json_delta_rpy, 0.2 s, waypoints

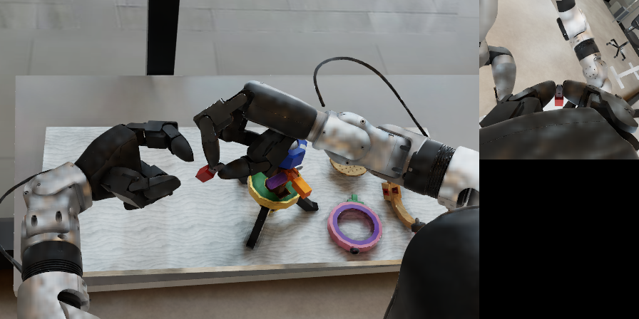R 271 119 241, -60 59 -53, 34 79 50, 6, tips -17 93 120, -15 107 112, -53 60 56. L 293 154 211, -45 -84 29, 89 -45 9, 28, tips 2 64 128, 2 99 131, 42 40 58. Camera -135 202 780, 61 -16 -78, -8 -99 14

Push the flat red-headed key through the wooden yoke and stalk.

{"right": {"position": {"x": -0.1, "y": 0.1, "z": 0.0}, "rotation": {"roll": 0.1, "pitch": 0.0, "yaw": 0.0}, "grip": 0.00, "thumb": {"thumb_x": 0.0, "thumb_y": -0.2, "thumb_z": 0.1}, "index": {"index_x": -0.1, "index_y": 0.2, "index_z": 0.1}, "middle": {"middle_x": 0.0, "middle_y": 0.0, "middle_z": -0.1}}, "left": {"position": {"x": -1.6, "y": -4.1, "z": 1.6}, "rotation": {"roll": 0.0, "pitch": -0.3, "yaw": -0.3}, "grip": 0.36, "thumb": {"thumb_x": -0.1, "thumb_y": 0.7, "thumb_z": -0.1}, "index": {"index_x": -0.2, "index_y": -0.6, "index_z": -0.2}}}
